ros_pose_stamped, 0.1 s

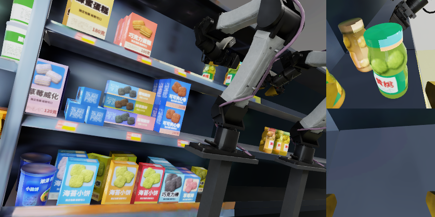R 277 -260 305, 82 0 -57, -2 -100 -2, 94. L 254 42 345, 21 -96 -19, -97 -18 -17, 93. Camera -401 646 91, 88 -47 1, -46 -86 23
right_pose: {position: {x: 0.2773, y: -0.2602, z: 0.3052}, orientation: {x: -0.887, y: 0.014, z: -0.462, w: 0.005}}
right_gripper: {position: 0.0944}
left_pose: {position: {x: 0.2538, y: 0.0419, z: 0.3454}, orientation: {x: 0.557, y: -0.534, z: 0.528, w: 0.355}}
left_gripper: {position: 0.0933}

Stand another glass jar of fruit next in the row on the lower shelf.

right_pose: {position: {x: 0.2773, y: -0.2601, z: 0.3053}, orientation: {x: -0.887, y: 0.014, z: -0.462, w: 0.005}}
left_pose: {position: {x: 0.2455, y: 0.0396, z: 0.3201}, orientation: {x: 0.603, y: -0.501, z: 0.473, w: 0.402}}
left_gripper: {position: 0.0944}
